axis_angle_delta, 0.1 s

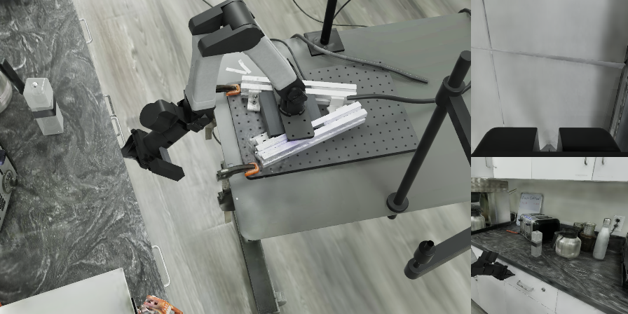R 442 27 105, 79 12 -61, 60 9 80, 0. Camera 321 874 1334, -11 -53 -84, -98 19 0

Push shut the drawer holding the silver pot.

position: -0.4 -0.1 0.4; rotation: 0.24 -0.97 -0.01 0.6
